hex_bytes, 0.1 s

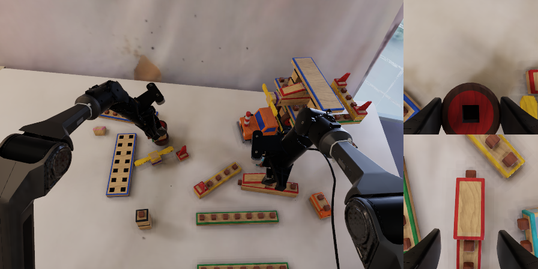R 176 642 363, -26 97 2, 15 2 99, 49. L -137 657 538, 43 87 26, 49 2 -87, 53. Camera 733, 0 79 61, 100 0 0

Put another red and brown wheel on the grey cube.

80080080080080080080E7F57F47A27F47F37F44DF
